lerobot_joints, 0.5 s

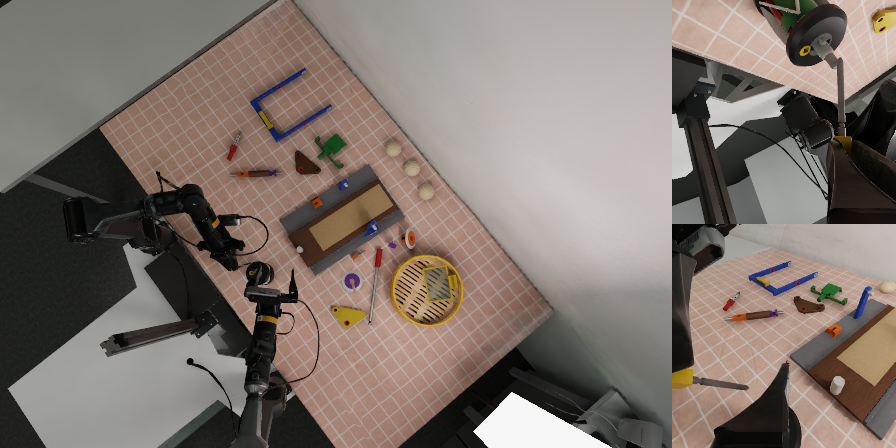R joints 51 67 -29 29 -11 -25, 238 -43 200, 65 64 -41, 70 -71 -1, 86. L joints -25 77 -58 -51 73 -49, 160 44 227, -21 -73 -66, 67 -59 44, 9. Camera 341 -178 1400, 9 11 -99, 78 -63 0
{"right_j1.pos": 50.8, "right_j2.pos": 66.7, "right_j3.pos": -28.7, "right_j4.pos": 28.5, "right_j5.pos": -10.9, "right_j6.pos": -25.0, "right_grip.pos": 86, "left_j1.pos": -24.5, "left_j2.pos": 76.7, "left_j3.pos": -57.9, "left_j4.pos": -51.1, "left_j5.pos": 72.9, "left_j6.pos": -49.0, "left_grip.pos": 9}

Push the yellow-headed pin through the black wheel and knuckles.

{"right_j1.pos": 61.8, "right_j2.pos": 64.9, "right_j3.pos": -13.6, "right_j4.pos": 42.8, "right_j5.pos": -29.6, "right_j6.pos": -50.4, "right_grip.pos": 86, "left_j1.pos": -23.9, "left_j2.pos": 77.7, "left_j3.pos": -51.3, "left_j4.pos": -62.5, "left_j5.pos": 69.2, "left_j6.pos": -62.4, "left_grip.pos": 0}
